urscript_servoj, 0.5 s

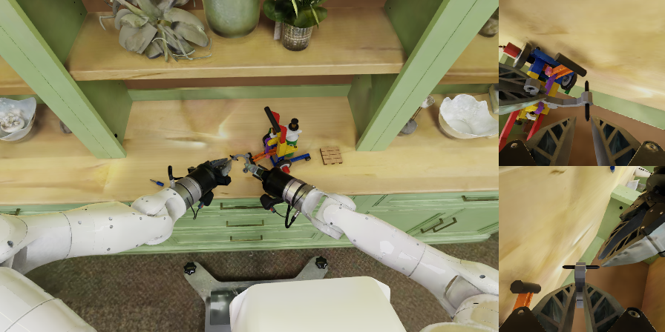R joints -66 -45 31 -103 -71 1 6, 507 32 86, 67 70 -26, -16 48 86, 8. L joints -11 -35 58 -108 70 30 0, 520 103 94, 73 -58 -36, 47 81 -36, 15. Camera 85 53 809, 50 -2 -87, -5 -100 0
servoj([-1.1498, -0.7794, 0.5467, -1.8019, -1.2346, 0.0201, 0.1010]) # right
rq_move(231) # right
servoj([-0.1882, -0.6138, 1.0134, -1.8857, 1.2224, 0.5314, -0.0040]) # left
rq_move(211) # left

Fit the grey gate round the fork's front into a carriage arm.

rq_move(255) # right
servoj([-0.2396, -0.5449, 1.0610, -1.9389, 1.2615, 0.5109, -0.0069]) # left
rq_move(210) # left
